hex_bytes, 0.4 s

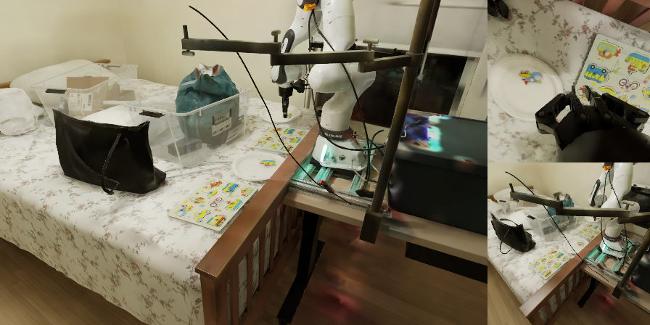R 231 631 1661, 7 100 6, -16 7 -98, 28. Camera 718, 0 49 87, 100 0 0

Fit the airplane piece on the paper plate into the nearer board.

81D3658518527E895FAD4
